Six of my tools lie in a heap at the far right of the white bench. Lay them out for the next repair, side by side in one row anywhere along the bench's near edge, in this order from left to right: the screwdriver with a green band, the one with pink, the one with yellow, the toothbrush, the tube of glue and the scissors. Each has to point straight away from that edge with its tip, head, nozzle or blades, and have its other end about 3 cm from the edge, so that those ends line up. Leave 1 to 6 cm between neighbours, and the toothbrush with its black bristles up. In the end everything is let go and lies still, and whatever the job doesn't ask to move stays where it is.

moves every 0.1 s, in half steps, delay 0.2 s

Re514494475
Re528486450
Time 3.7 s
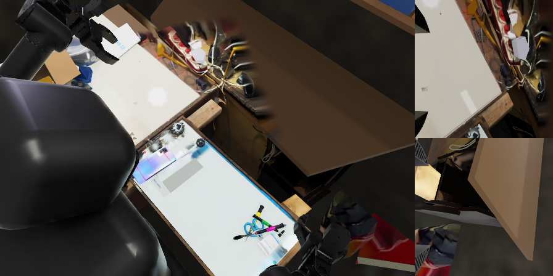C561 R587718293542557570585502447094e486680213 L423687434553584512522500402095e359652353

R498504497e536480440
R496504498e537476442
R496504498e539472445
R496504498e541470447
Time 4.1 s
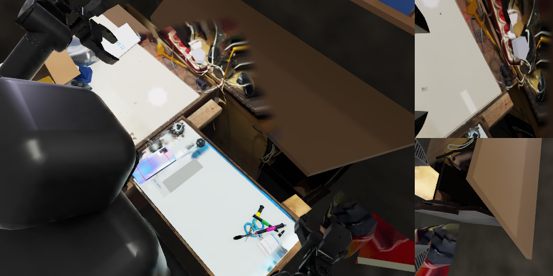C561 R587717293543557571585503447094e490678206 L423687434553584512522500402095e359652353

R496506498e541466451
R496506498e544464454
R496508498e546462458
R496508498e547460462
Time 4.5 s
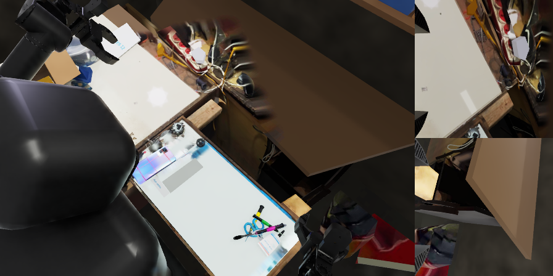C561 R587717293543556571585502447094e499670194 L423687434553584512522500402095e359652353

R496508498e546458465
R496506498e547454469
R496506498e547452474
R496506498e549452480
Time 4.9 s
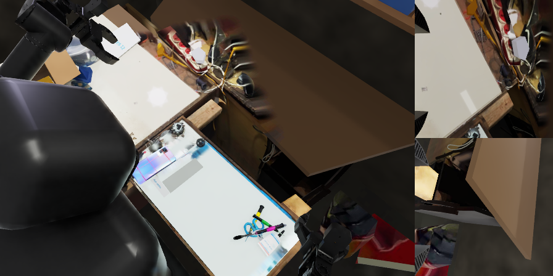C561 R587717294543556571585502447094e509662186 L423687434553584512522500402095e359652353

R499504498e550450484
R499504498e551448488
R500504500e550448494
R497504500e550448498
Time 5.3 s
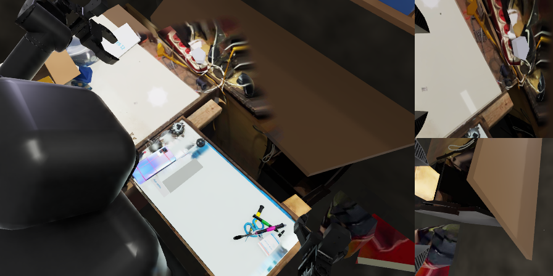C561 R587717293542557571585503447094e519652182 L423687434553584512522500402095e359652353

R499504498e541456503
R499504498
hold
hold
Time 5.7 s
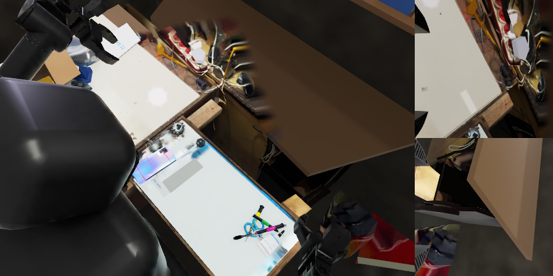C561 R587717293542557571585502447094e527643182 L423687434553584512522500402095e359652353

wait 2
R487502499492508506500
R473502497482516513500
R441496503466532529500
R453490506473524521500
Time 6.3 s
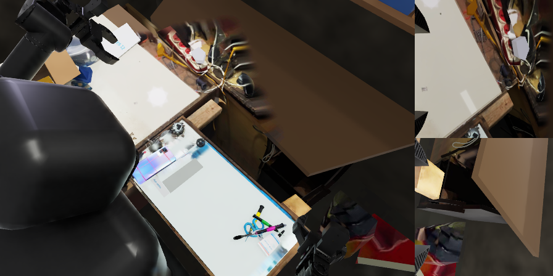C561 R585719292543562565582502443094e528643183 L423687434553584512522500402095e359652353

R445482519477524523500
R457498501476524522500
R440498516476528532460
R455504503480526527460
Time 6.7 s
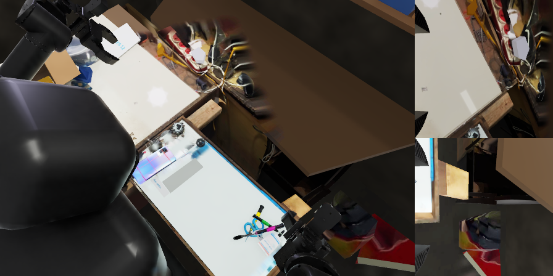C561 R576720290543581541568501427094e530647188 L423687434553584512522500402095e359652353

R429512511475534540460
R417522498466546556460
R401526509470550565470
R445520505483532539480e536478531
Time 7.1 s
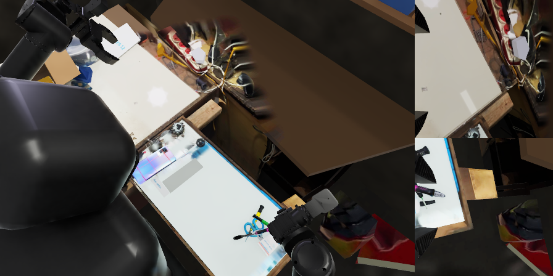C561 R565721290529594518551500414059e530656200 L423687434553584512522500402095e359652353

R482514498492510513491
R493506497496502505500
hold
R498500504
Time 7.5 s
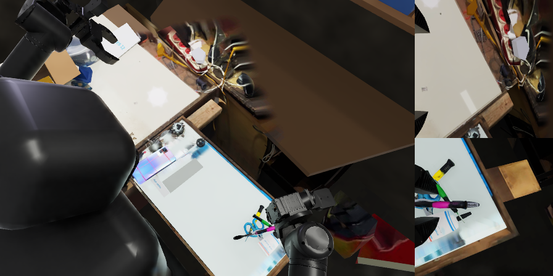C561 R551725291500600500529500404031e534657209 L423687434553584512522500402095e359652353

R498500504
hold
hold
hold
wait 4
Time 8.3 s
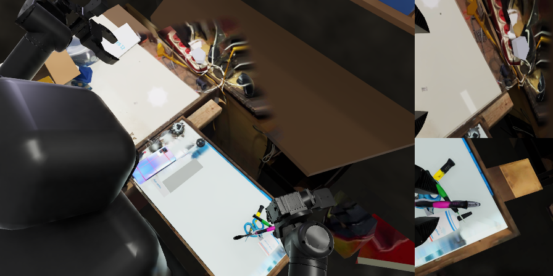C561 R551725291500600500529500404030e534657210 L423687434553584512522500402095e359652353

R498508501
R498518501
R497530500500502500500
R497538500e516482498
R496540498e522478499
R505532494
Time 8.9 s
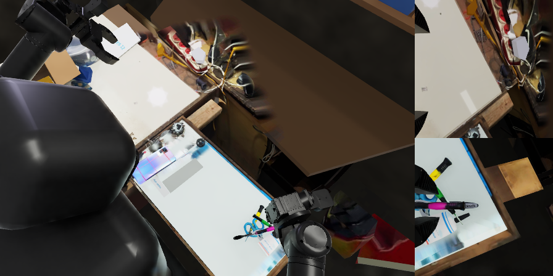C561 R550729292499600501528501404030e534657211 L423687434553584512522500402095e359652353

R502522496
R500514497
R500506500500500500470e513486498
R500502500500500500470e516480498
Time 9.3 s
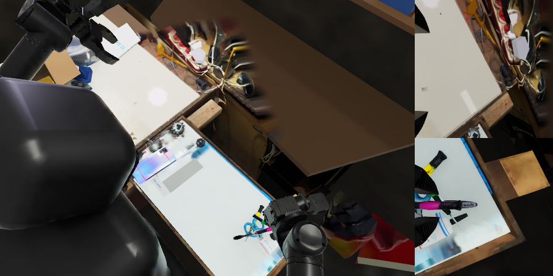C561 R551734291500600500527500404030e536655211 L423687434553584512522500402095e359652353

R503498498500500497479
R500500500502500499492
R500496500500498500492
R500494497500500500492e513482498
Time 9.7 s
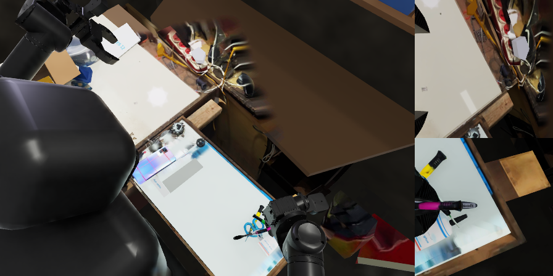C561 R550735291500600500527500404010e538653211 L423687434553584512522500402095e359652353

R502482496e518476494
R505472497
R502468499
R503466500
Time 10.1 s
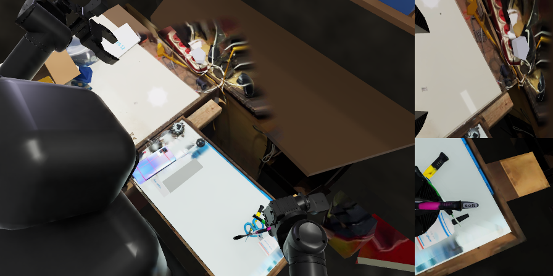C561 R550733291500600500527500404006e540650210 L423687434553584512522500402095e359652353

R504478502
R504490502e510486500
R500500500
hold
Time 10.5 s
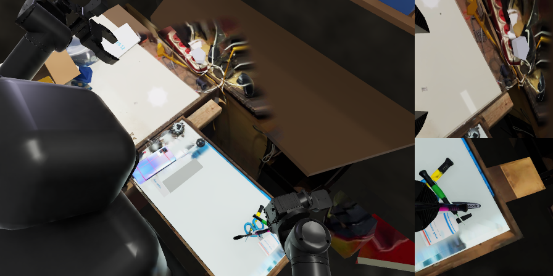C561 R550728291500600500527501404000e541648209 L423687434553584512522500402095e359652353

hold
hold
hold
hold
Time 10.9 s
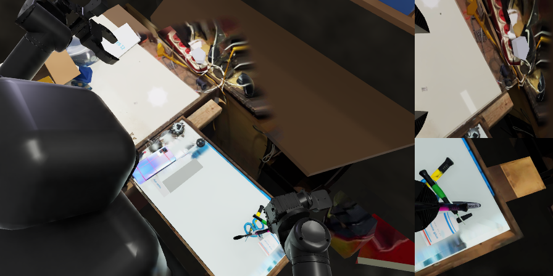C561 R550728291500600500527500404000e542647209 L423687434553584512522500402095e359652353

hold
R489506495507502503526
R479514491513502505526
R477524485512502504522
R481530487510502503509
R487530492505500504500
R495528493
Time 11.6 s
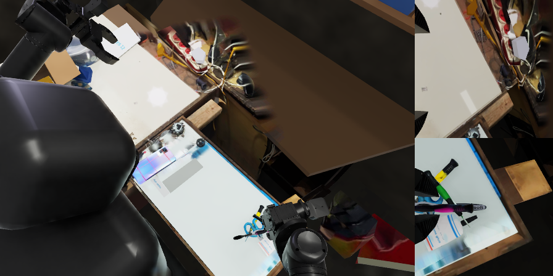C561 R547731290498600509526509404024e540646204 L423687434553584512522500402095e359652353

R498520497
R493514497
R494506499500500500474
R496504498500500500474
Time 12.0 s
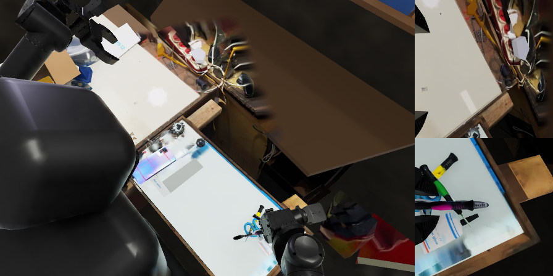C561 R546735290497599511526511404026e539647204 L423687434553584512522500402095e359652353

R496502501500500500483
R497502500500500500492
R496502498498500501492
R496502498500500503492
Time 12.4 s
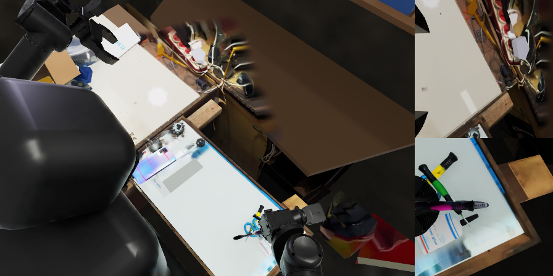C561 R546736290498599511526511404009e539647203 L423687434553584512522500402095e359652353

R497502500
hold
R497500500
R498498501
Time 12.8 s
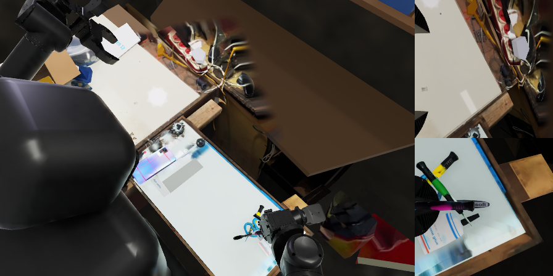C561 R546736289497599511525511404009e539647203 L423687434553584512522500402095e359652353

R498482501
R498466501
R504456502
R504456502
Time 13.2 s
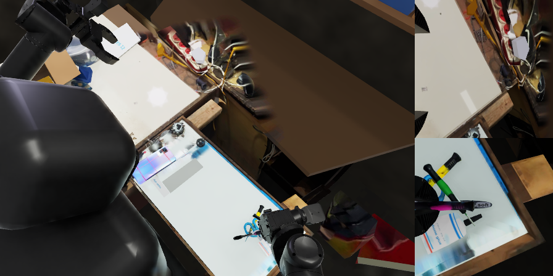C561 R545735289496599510526511404009e539647203 L423687434553584512522500402095e359652353

R503474500
R501490502
hold
hold
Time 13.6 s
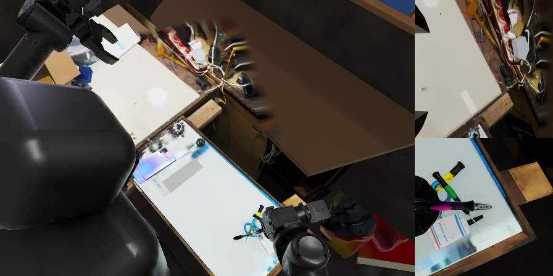C561 R546728289496599511526511404009e540645202 L423687434553584512522500402095e359652353

hold
R500494500
R500488500500496500492
R494488502499486498492
R489488505499478498492
R478494511500462500492
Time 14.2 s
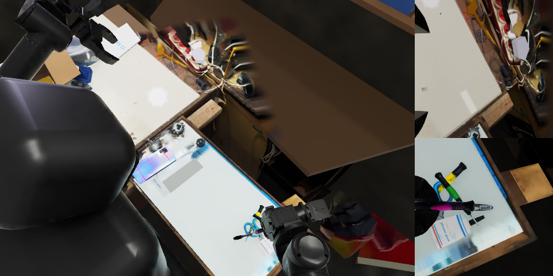C561 R545726289496599510528511405009e541644202 L423687434553584512522500402095e359652353

R472500513500448500492
R463500517499432498492
R455500520499420498492
R450500523499412498492
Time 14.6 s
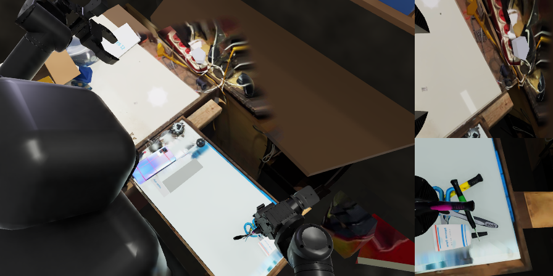C561 R541725290494599509551510415009e542644205 L423687434553584512522500402095e359652353

R452500522498408497492
R449498524500406497492e515494593
R447498523500406497492e509492592
R448498520499406496492
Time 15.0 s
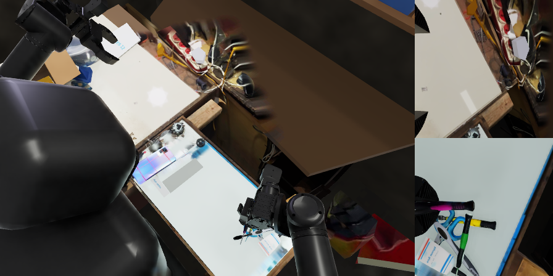C561 R529725294492600502595508470009e546645223 L423687434553584512522500402095e359652353

R445498522500406497492
R443494523500404497492e525426580
R443492521502394496492e528396588
R435494519502382496492e522372600
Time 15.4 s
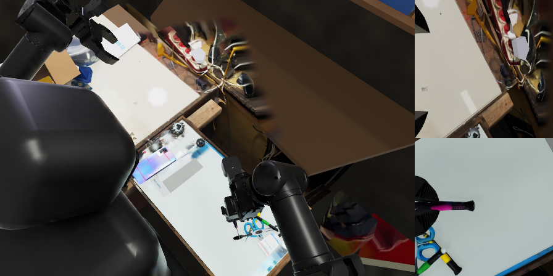C561 R519726299493600498595507530009e547640240 L423687434553584512522500402095e359652353

R432494512499372496492e507360610
R437496501497370492492e490366610
R451500493497384492492e474390595
R457502499498400494492
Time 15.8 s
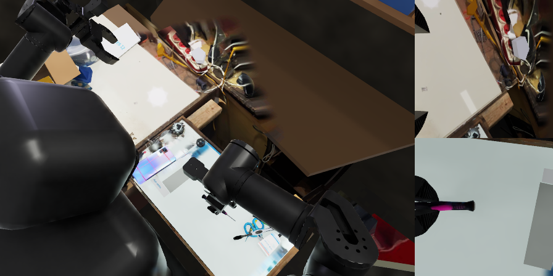C561 R506725306495600499551503586009e550621256 L423687434553584512522500402095e359652353

R459502507501406494492
R460512509500414497492
R465520510500420497492e470490541
R475534510500434497492e480520527
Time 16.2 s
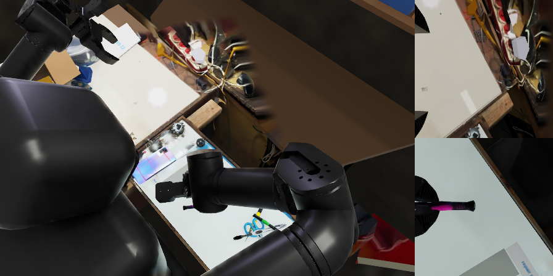C561 R494725307499600499479501598009e543605272 L423687434553584512522500402095e359652353

R473546504500448500492
R482550503500466500492
R491548504499478498492e495552503
R496542501499488498492e508560487
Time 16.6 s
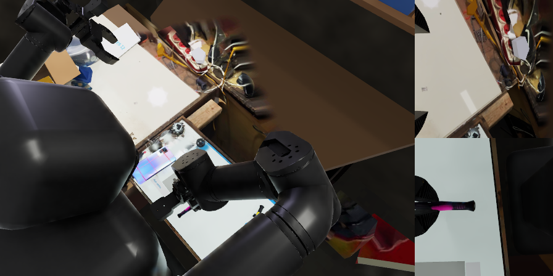C561 R489731309500600500441500580009e538605279 L423687434553584512522500402095e359652353

R493536497
R497522500
R500514500e512534479
R498508501e512528479
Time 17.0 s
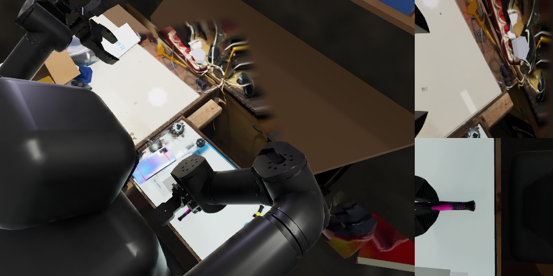C561 R488739310500600499433501574009e537615279 L423687434553584512522500402095e359652353

R496504498
hold
hold
hold
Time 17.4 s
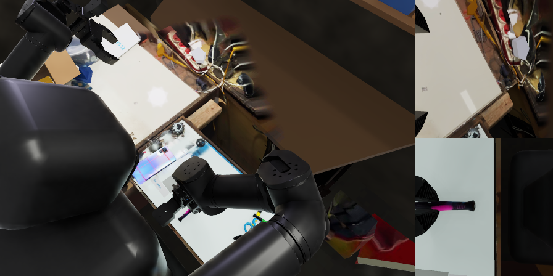C561 R487741310500600499433501574009e539618277 L423687434553584512522500402095e359652353

R501502502
R501504502
R500506500e511528477
R498506501e515536470
R496506498
R497504502
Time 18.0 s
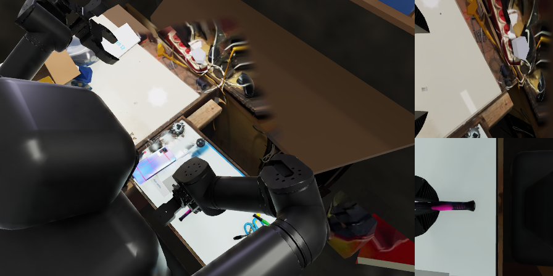C561 R488741310501600500432501573009e539620275 L423687434553584512522500402095e359652353

R500500500
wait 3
R500500500500500500516
R500500500500500500516
R500500500500500500514
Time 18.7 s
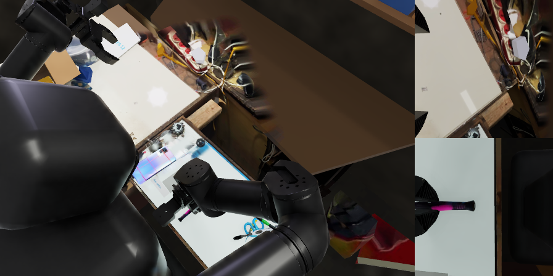C561 R488741310501600499433501574010e541623273 L423687434553584512522500402095e359652353

R500500500500500500506e505514487
Re505514487
hold
hold
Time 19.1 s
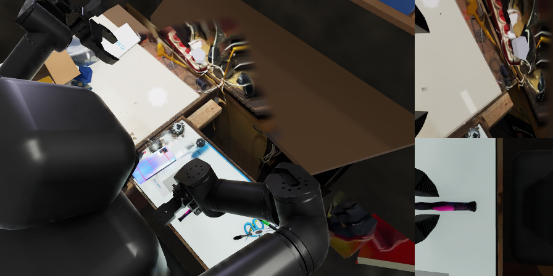C561 R488741310501600500432501574024e541624272 L423687434553584512522500402095e359652353

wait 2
R500488500
R500476500
R523460498500516500500
R547448494502530499500e541488437
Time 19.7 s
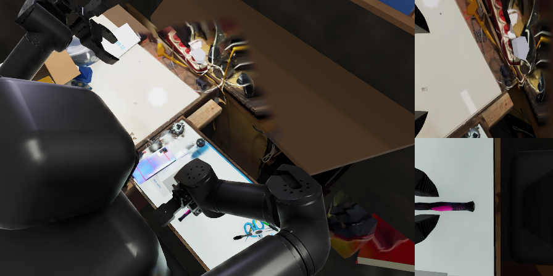C561 R487741309500600499433501574024e541625271 L423687434553584512522500402095e359652353

R586450486502554499500e552492404
R604458477501572502500
R620476476501578502500
R621490477503580500500
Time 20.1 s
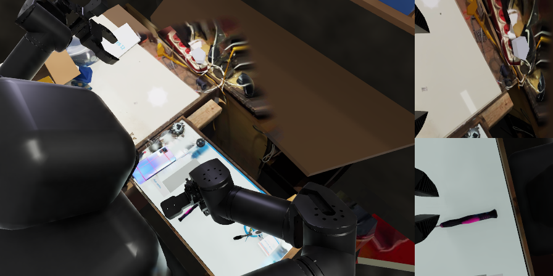C561 R501731307501600499457501590024e549622257 L423687434553584512522500402095e359652353

R625498475502582499500
R623500473500582500500
R618500480502576499500
R612500482502572499500
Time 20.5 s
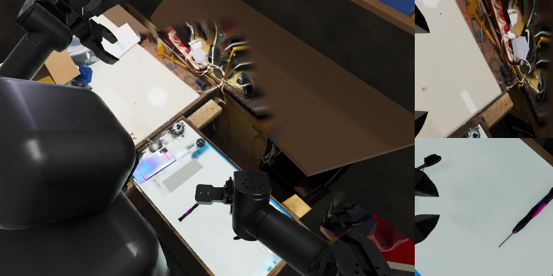C561 R526729302500600499515501599024e555622238 L423687434553584512522500402095e359652353

R572498488503548500500
R543498494502524499500
R513500498500508500500
R506500498
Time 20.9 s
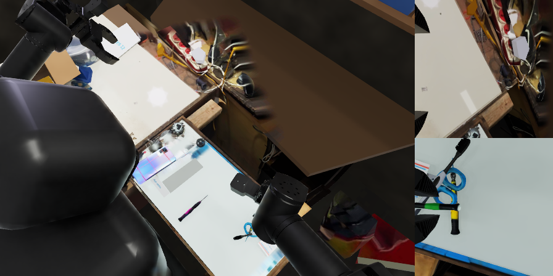C561 R545729298500600500554500584024e555625228 L423687434553584512522500402095e359652353

hold
hold
hold
hold
